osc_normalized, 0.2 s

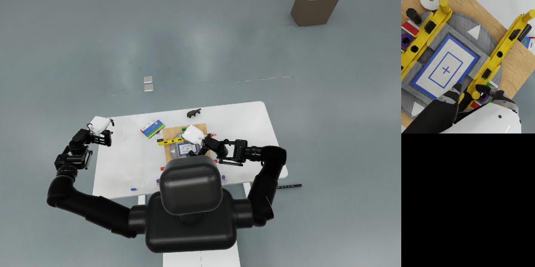R 419 16 141, 20 33 -92, 64 67 38, 21, tips -3 144 197, -3 169 212, -20 118 166, -41 123 160, -62 131 156. L 512 415 174, 27 -25 -93, 92 -20 32, 31, tips 13 117 202, 14 168 216, 27 115 170, 49 119 164, 70 124 158. Camera -108 -35 1151, 49 -3 -87, -8 -100 -1

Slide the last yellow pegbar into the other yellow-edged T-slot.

[0.006, 0.008, 0.002, 0.000, 0.000, 0.000, 0.41, 0.000, 0.000, 0.000, 0.000, 0.000, 0.000, 0.000, 0.000, 0.000, 0.000, 0.000, 0.000, 0.000, 0.000, 0.000, 0.000, 0.000, 0.000, 0.000, 0.000, 0.000, 0.37, 0.000, 0.000, 0.000, 0.000, 0.000, 0.000, 0.000, 0.000, 0.000, 0.000, 0.000, 0.000, 0.000, 0.000, 0.000]
